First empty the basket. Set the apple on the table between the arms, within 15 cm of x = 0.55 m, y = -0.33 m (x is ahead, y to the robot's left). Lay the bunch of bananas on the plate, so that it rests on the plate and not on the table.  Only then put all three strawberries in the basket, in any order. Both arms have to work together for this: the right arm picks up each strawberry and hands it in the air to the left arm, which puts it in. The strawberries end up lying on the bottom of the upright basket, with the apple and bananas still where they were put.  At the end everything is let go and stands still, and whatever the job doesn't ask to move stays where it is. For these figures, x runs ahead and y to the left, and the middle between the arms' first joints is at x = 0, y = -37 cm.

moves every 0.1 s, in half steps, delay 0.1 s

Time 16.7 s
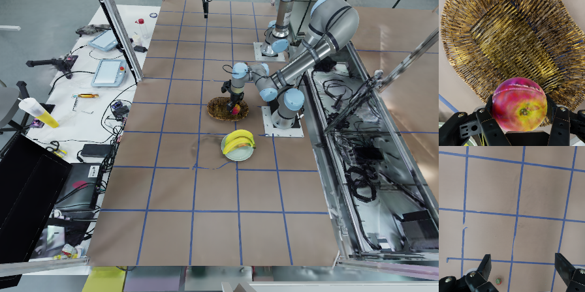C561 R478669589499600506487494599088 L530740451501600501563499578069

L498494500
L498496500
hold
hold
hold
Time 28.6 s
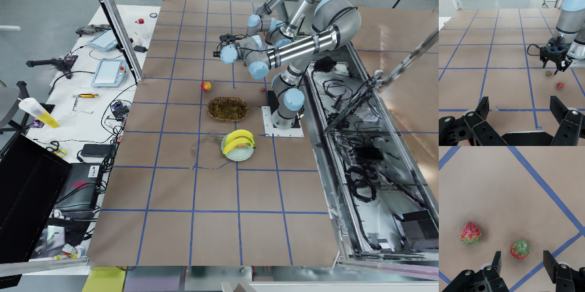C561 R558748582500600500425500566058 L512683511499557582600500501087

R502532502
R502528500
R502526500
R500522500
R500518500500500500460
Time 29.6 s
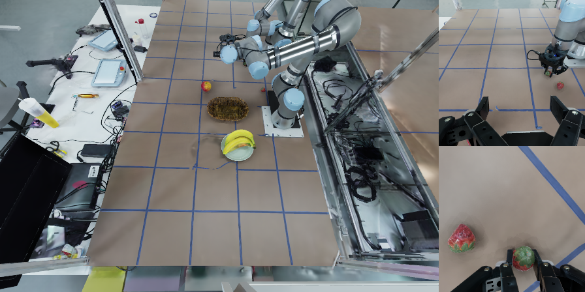C561 R558755582500600500425500566029 L512683511499557582600500501087

R500490500500500500472
R500476500500500500472
R500464500500500498472
R498456500
R498454500
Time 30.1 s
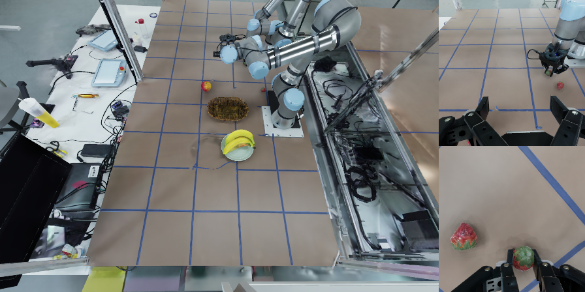C561 R558753582500600500425500566029 L512683511499557582600500501087

R498464500
R498476500
R498486500
R498492500
R498494500
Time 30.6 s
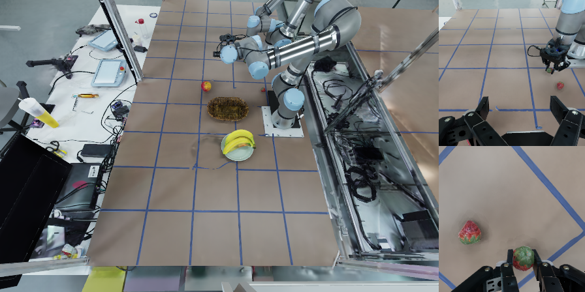C561 R558749582501600500425501566029 L512683511499557582600500501087

R498496500
R498496500
hold
hold
hold
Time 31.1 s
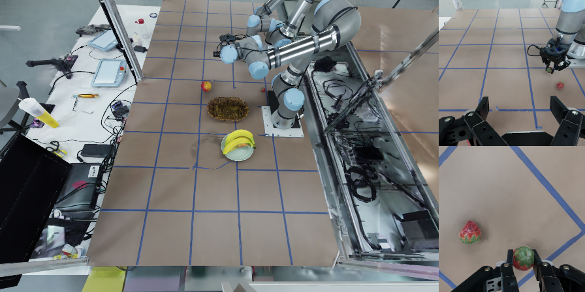C561 R558748582500600500425501566029 L512683511499557582600500501087

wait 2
R496498492498504502490
R480488468490512502490
R455470435478524502490
R427446393464536500490
R400420353448550497490
R378392319436560493490
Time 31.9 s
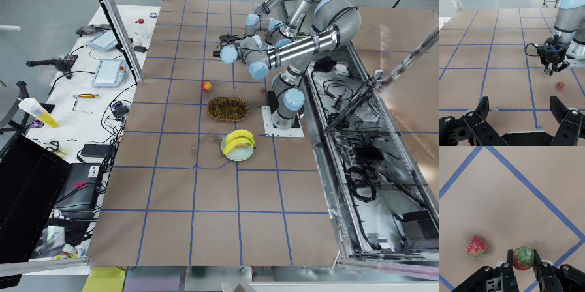C561 R553745576499600491431506572029 L512683511499557582600500501087

R362364294424566485490
R390386335440552487490
R386368327434552481490
R384348325430552473490
R408376361444540477490
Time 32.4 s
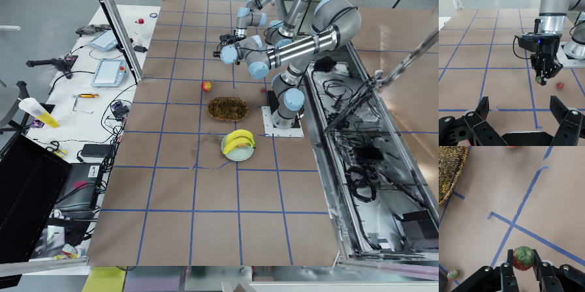C561 R535728549497591459456536582029 L512683511499557582600500501087

R404356355440540471490
R406344357438538467490
R406330357436536461490
R414330367438532461490
R429348389446524463490
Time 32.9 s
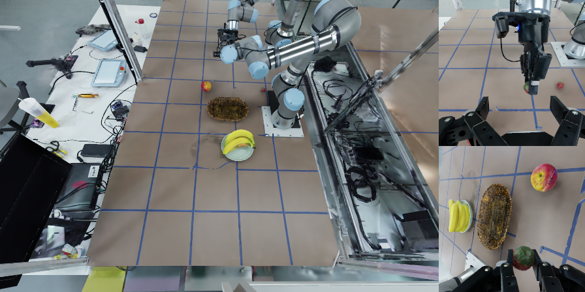C561 R520705526498573432482567572029 L512683511499557582600500501087

R447384419460518470490
R467422446474510480490
R482456470486506488490
R492478484492502494490
R496490492
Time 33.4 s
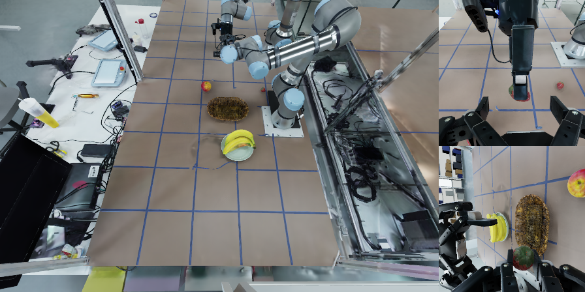C561 R513689514501558419498581558029 L512683511499557582600500501087

R498496496
hold
hold
hold
hold
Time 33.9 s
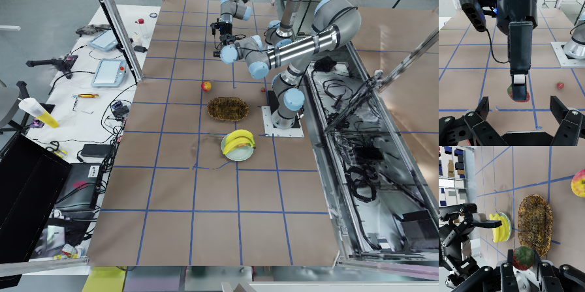C561 R512688514501557418499582557029 L512683511499557582600500501087

hold
L500506510500500500471
L502514520500500500471
L502520528500500500471
L502526536
L502522530500500500477
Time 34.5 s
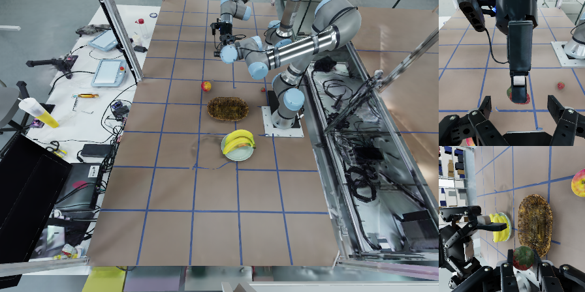C561 R512688514501557418499582557029 L512685514499557582600500501066

L502520528500500500492
L502518526
L500514520500500500460
L500510514500500500460
L500506510500500500460
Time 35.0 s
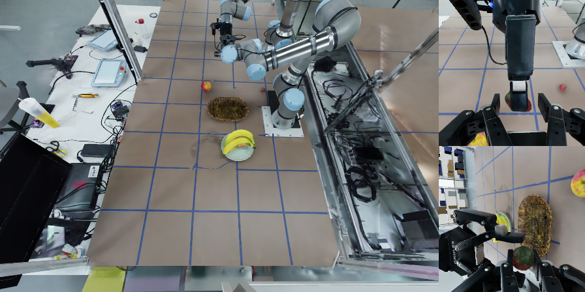C561 R512688514501557418499582557029 L513688517499558582600500501058

L500504508
L500504506502500500460
L502504506502502500463
R502498500500500500526 L502504506502502500466
R502496500500500500526 L502502506502502498466
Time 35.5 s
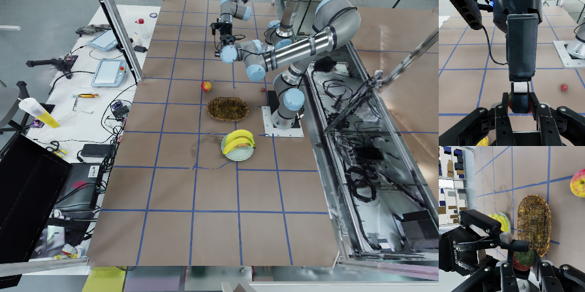C561 R512688514501557418499582557029 L512688518499557582600500502034

R502494500500500500526 L504502504500502498466
R502494500500500500526 L504500504
R500488508500500500524
R500486514500500500507
R498484520
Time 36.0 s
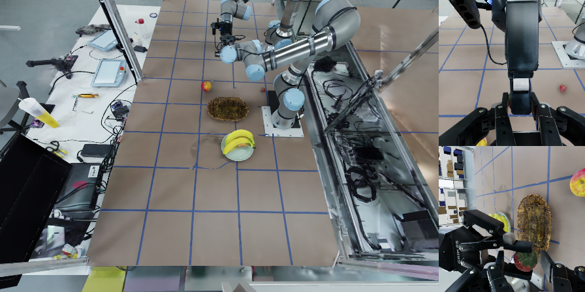C561 R512688514501558418499582558054 L513688519500557582600500501034

R498482522
R498482522
R498482520
R498484520
R500484516
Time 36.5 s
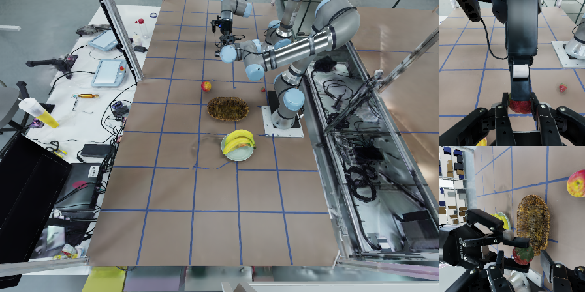C561 R512685518501558418499582558054 L513688519500557582600499501034

R500482522 L500494490
R500478528 L500488480
R498474532 L500480470
R498476530 L500480470
R498480522 L500484476
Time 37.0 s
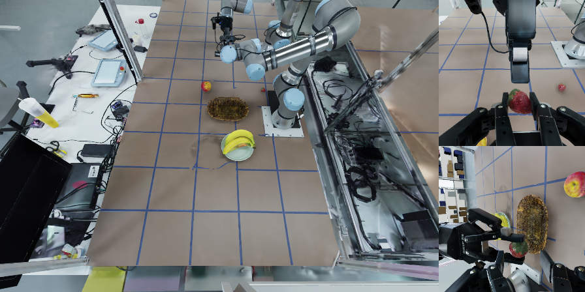C561 R512683521501558418499582558054 L513687517500557582600499500034

R498486514 L500490484
R498492506 L500494492
R500494502 L500496496
hold
hold
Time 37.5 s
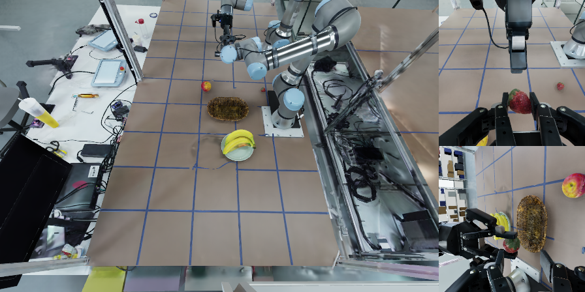C561 R512681523501558418499582558054 L513686515500557582600499500034

hold
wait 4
L500510496498500500490
L506536484490500500490
L516574466478502500490
L527618442464504500490
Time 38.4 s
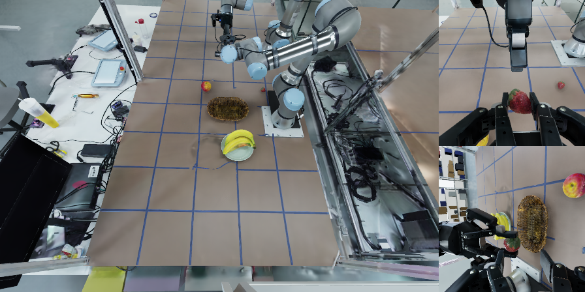C561 R512681523501557418499582557054 L513687514500559581600500500034

L537656416450506499490
L545686389438506499490
L552704363426504499490
L558710341420502499490
L547660371436502499490
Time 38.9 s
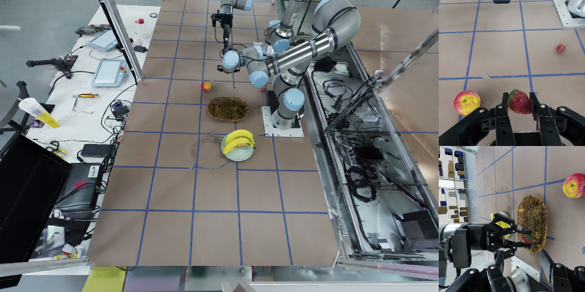C561 R512681523501557418499582557054 L518710501502578562600500498034

L548652359434500499490
L550640351432498501490
L556634339428496501490
L558622335428494501490
L556600347432494501490
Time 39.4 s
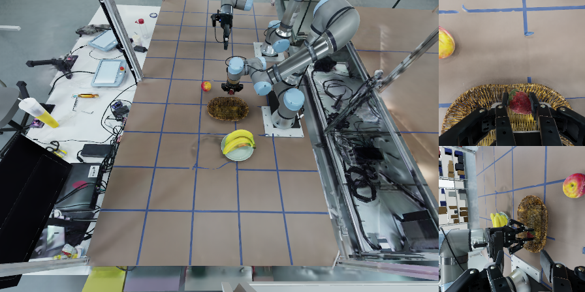C561 R512681523501557418499582557054 L526734478501595530600499498034

L550576369442494501490
L539552402458496500490
L527532436472496500490
L518518464484498500490
L510510482492498500490
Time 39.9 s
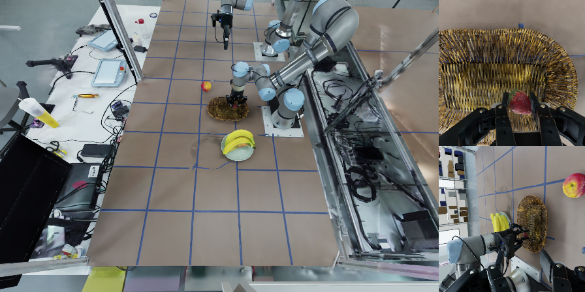C561 R512681523501557418499582557054 L532745460500600503600500501033

L506506492
L504504496
L504504498
L504502500
hold
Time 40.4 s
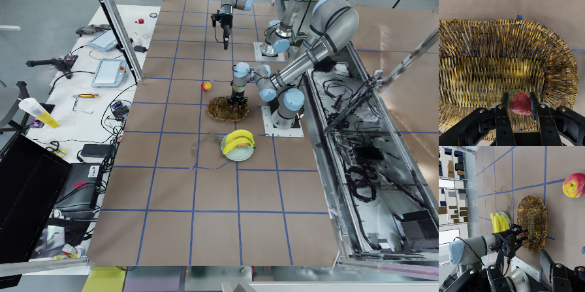C561 R512681523501557418499582557054 L533745458500600500600500501033

hold
R506510502502498502500
R524534502510492506500
R552572505522484512500
R586616513536474520500
R620656527550462527500
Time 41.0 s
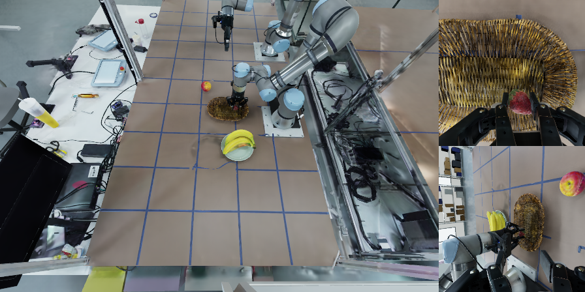C561 R515685524502561421496579561054 L533746458500600500600500502033

R651688546560450533500
R671706570570438537500
R637662562556450529500
R641662582560442531500
R643660602562436533500
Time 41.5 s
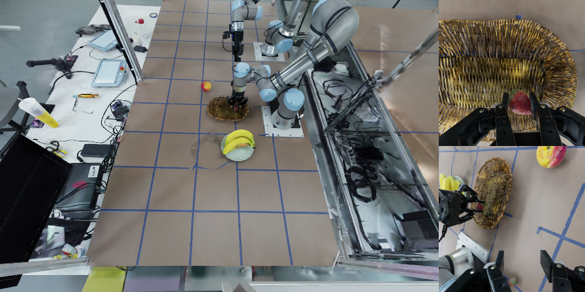C561 R536712530508582444468555577054 L533746458500600500600500502033

R651662626568426535500
R650656644570422535500
R636638652570422533500
R616614647562426529500
R589586629554438523500
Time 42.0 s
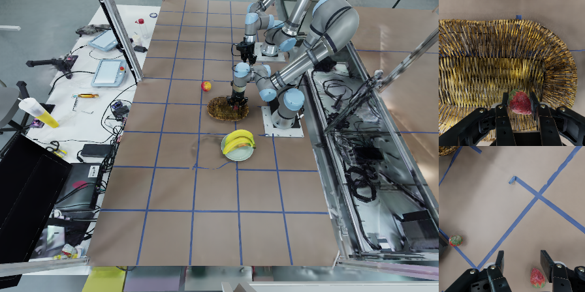C561 R558735549506597478433520571054 L533745458500600500600500502033

R563558597540452518500
R539536564526470512500
R522518538514482506500
R510510518508490504500
R504504508
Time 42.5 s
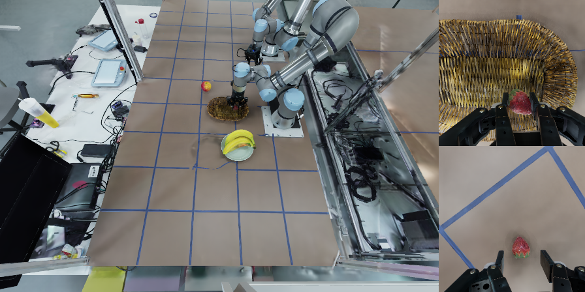C561 R568744563500600499417501556054 L533745458500600500600500501033

hold
hold
hold
hold
hold
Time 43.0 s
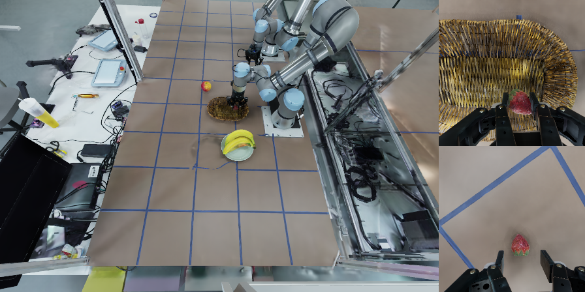C561 R568745564500600500416499554054 L533745458500600500600500501033

R500512500 L500508500
R500524500 L500514500
R500534500 L500520500
R500542500 L502524500
R500544500 L502526500
R500542500 L502524500
R500540500 L502526500
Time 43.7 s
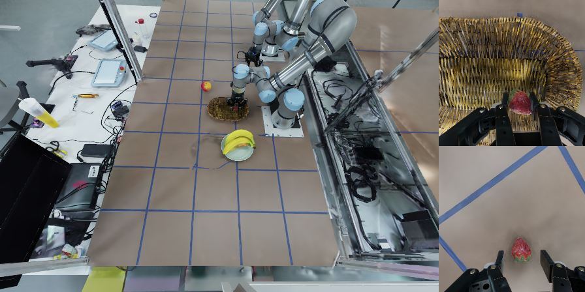C561 R568750564500600500416499554054 L533749458500600500600500501033

R500536500 L502528500
R500526502 L502524500
R500518502498502498460 L502518500500500498525
R500512502498502498460 L502514500500500498525
R500508500498502500460 L502508500500500498525
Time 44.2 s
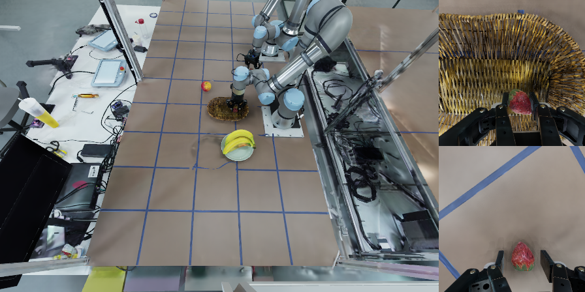C561 R568755564500600500416500554054 L533752458500600500600500501033

R500506500 L502506500500500500525
R500504500500500500460 L500504500500500500525
R500502500500500500471 L500502500500500500511
R500492500500500500473 L502490500
R500480500500500500473 L502478500
